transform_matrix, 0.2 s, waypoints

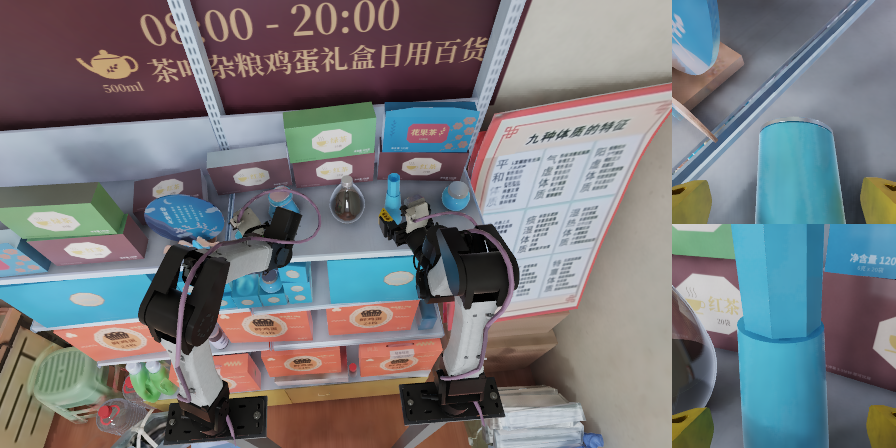R 432 -193 76, 95 32 -1, 32 -94 7, 67. L 400 196 23, 60 56 -57, 66 -75 -4, 65. Camera -153 -19 867, 57 -2 -82, -7 -100 -3
right matrix: -0.012 0.321 0.947 0.432 0.068 -0.945 0.321 -0.193 0.998 0.068 -0.010 0.076; gripper: 0.067
left matrix: 0.452 0.657 0.604 0.400 0.346 -0.753 0.560 0.196 0.822 -0.044 -0.568 0.023; gripper: 0.065

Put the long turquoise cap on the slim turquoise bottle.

right matrix: -0.010 0.312 0.950 0.440 0.064 -0.948 0.312 -0.192 0.998 0.064 -0.010 0.067; gripper: 0.066
left matrix: 0.443 0.652 0.615 0.405 0.355 -0.758 0.547 0.192 0.823 -0.024 -0.567 0.022
